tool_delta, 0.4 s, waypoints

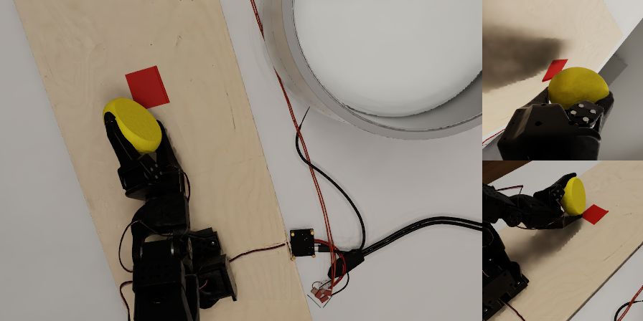R -116 633 -81, -12 55 83, -60 -70 38, 67. Camera 680, -1 98 -19, 100 1 0

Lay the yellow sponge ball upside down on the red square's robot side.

R488474497513498419489
